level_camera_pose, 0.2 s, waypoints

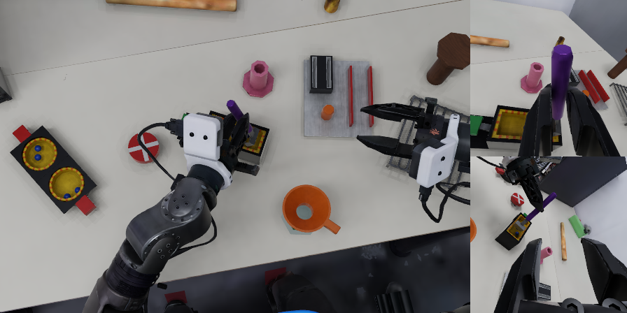R 173 734 248, -93 24 27, 2 -72 69, 33. L 6 812 284, 41 30 86, 89 -32 -31, 13. Camera 958, 0 96 27, 100 0 0
R543683312407524527502428569033 L502703321541530586589468469013

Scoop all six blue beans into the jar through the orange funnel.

R543683312407524527502428569034 L504704322541530586589466470000
